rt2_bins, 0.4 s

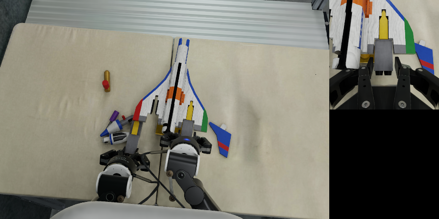R 393 -69 97, 61 -6 -79, -9 -100 0, 42. L 336 91 76, 60 -4 -80, 7 100 1, 34. Camera 98 -28 962, 39 3 -92, 8 -100 0

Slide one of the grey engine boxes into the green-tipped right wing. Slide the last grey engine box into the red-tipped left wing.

0 126 128 132 128 128 128 132 126 115 129 127 129 128 255
